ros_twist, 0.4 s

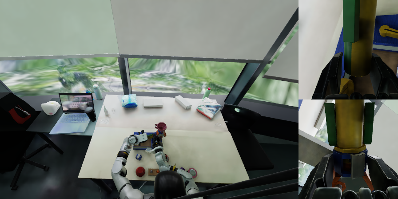R 414 40 149, 98 20 -2, -8 51 86, 40. L 424 113 96, 52 -63 -59, -85 -30 -43, 29. Camera -73 66 1016, 70 4 -71, 6 -100 0

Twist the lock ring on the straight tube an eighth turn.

right_twist: {linear: {x: 0.003, y: 0.002, z: 0.000}, angular: {x: 0.00, y: 0.00, z: 0.01}}
right_gripper: {position: 0.000}
left_twist: {linear: {x: -0.002, y: 0.004, z: -0.008}, angular: {x: 0.01, y: 0.04, z: 0.02}}
left_gripper: {position: 0.042}
